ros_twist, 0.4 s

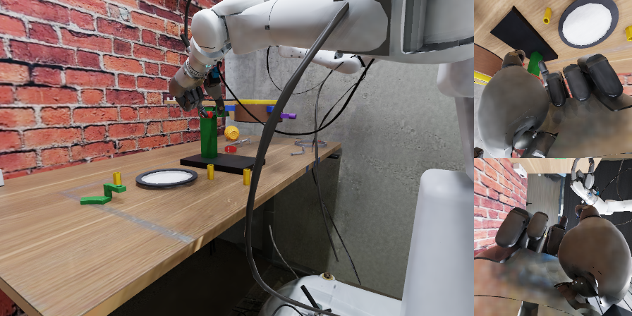R 536 -40 466, -5 66 -75, -61 -62 -50, 23, tips -64 -146 228, -60 -176 227, -30 -140 134, -6 -137 139, 10 -146 127. L 484 226 200, -8 -48 -87, 99 8 -14, 32, tips -60 150 218, -59 191 219, -28 153 120, -7 157 116, 12 161 110. Camera 28 820 242, 52 -83 -22, -85 -53 0

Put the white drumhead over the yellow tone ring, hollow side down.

right_twist: {linear: {x: 0.015, y: -0.002, z: 0.017}, angular: {x: 0.08, y: -0.01, z: -0.02}}
right_gripper: {position: 0.026}
right_thumb: {thumb_x: 0.000, thumb_y: 0.000, thumb_z: 0.000}
right_index: {index_x: 0.000, index_y: 0.000, index_z: 0.000}
right_middle: {middle_x: 0.000, middle_y: 0.000, middle_z: 0.000}
right_ring: {ring_x: 0.000, ring_y: 0.000, ring_z: 0.000}
right_little: {little_x: 0.000, little_y: 0.000, little_z: 0.000}
left_twist: {linear: {x: 0.039, y: 0.051, z: -0.098}, angular: {x: 0.00, y: -0.08, z: 0.43}}
left_gripper: {position: 0.034}
left_thumb: {thumb_x: 0.000, thumb_y: 0.000, thumb_z: 0.000}
left_index: {index_x: 0.000, index_y: 0.000, index_z: 0.000}
left_middle: {middle_x: 0.000, middle_y: 0.000, middle_z: 0.000}
left_ring: {ring_x: 0.000, ring_y: 0.000, ring_z: 0.000}
left_little: {little_x: 0.000, little_y: 0.000, little_z: 0.000}
